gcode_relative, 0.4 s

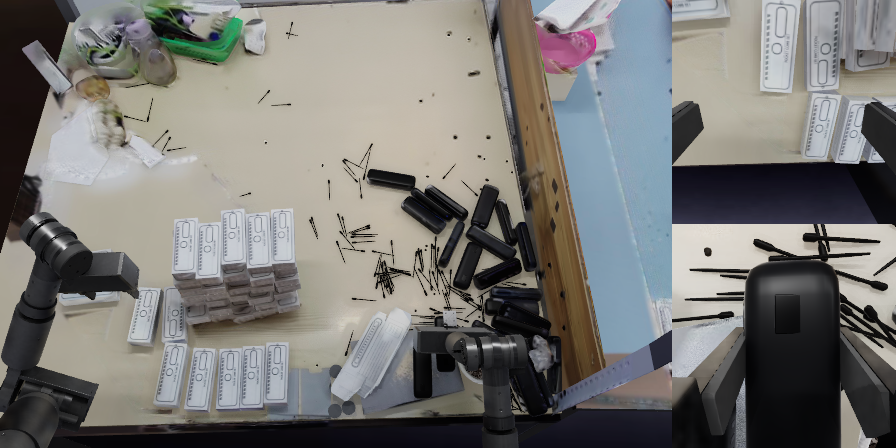R 424 -268 45, 41 -2 -91, -4 -100 1, 38. L 460 409 231, 3 -3 -100, 0 -100 3, 80. Camera 25 -41 1354, 46 1 -89, -2 -100 -1

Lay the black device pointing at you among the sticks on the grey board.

T1 G91 G1 X0.6 Y-0.4 Z-3.5 A0.0 B0.0 C0.0 S30.8
